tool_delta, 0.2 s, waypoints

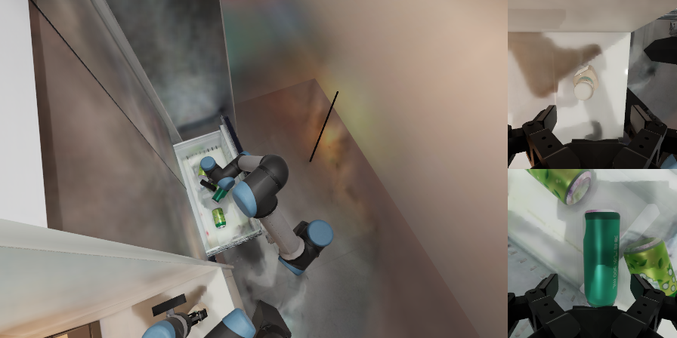R -196 1387 463, 12 99 -9, -85 15 51, 85. L -221 949 -155, 0 100 -1, 92 1 38, 85. Camera 1546, 0 92 38, 100 0 0

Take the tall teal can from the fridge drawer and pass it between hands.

R510501506499500501488 L500500500
